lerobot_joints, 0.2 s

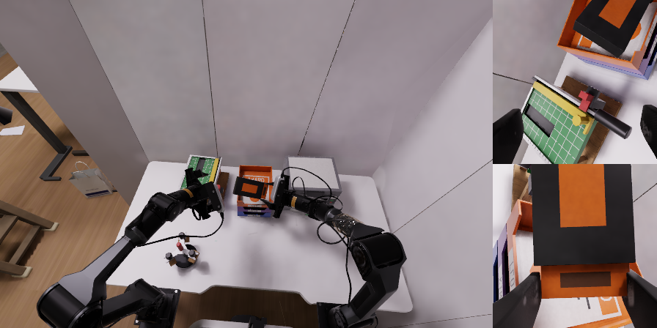R joints 19 104 -55 -70 -32 5, 395 -42 176, 50 74 -45, 79 -17 59, 60. L joints -25 67 -54 -1 31 48, 316 157 296, 69 -33 -65, -72 -41 -56, 88. Camera -99 12 972, 62 4 -79, 8 -100 2
{"right_j1.pos": 19.4, "right_j2.pos": 104.5, "right_j3.pos": -54.9, "right_j4.pos": -70.4, "right_j5.pos": -32.5, "right_j6.pos": 5.2, "right_grip.pos": 60, "left_j1.pos": -24.9, "left_j2.pos": 66.9, "left_j3.pos": -54.1, "left_j4.pos": -0.6, "left_j5.pos": 31.0, "left_j6.pos": 48.5, "left_grip.pos": 88}

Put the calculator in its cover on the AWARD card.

{"right_j1.pos": 31.7, "right_j2.pos": 103.5, "right_j3.pos": -59.5, "right_j4.pos": -60.2, "right_j5.pos": -6.9, "right_j6.pos": 19.2, "right_grip.pos": 19, "left_j1.pos": -12.2, "left_j2.pos": 57.6, "left_j3.pos": -49.5, "left_j4.pos": -1.3, "left_j5.pos": 38.5, "left_j6.pos": 35.0, "left_grip.pos": 88}
